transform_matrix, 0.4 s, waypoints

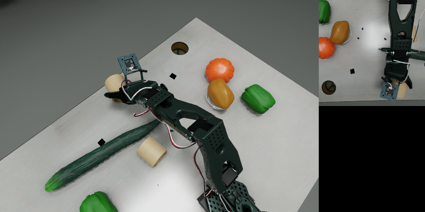R 361 16 65, 73 3 -68, -20 -95 -25, 63. Camera 74 139 553, 34 -30 -89, -64 -77 2
matrix: 0.655 -0.199 0.728 0.361 -0.318 -0.948 0.027 0.016 0.685 -0.249 -0.685 0.065; gripper: 0.063

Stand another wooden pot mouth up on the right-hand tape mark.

matrix: 0.568 -0.399 0.720 0.364 -0.575 -0.818 0.000 -0.001 0.589 -0.414 -0.694 0.067; gripper: 0.059
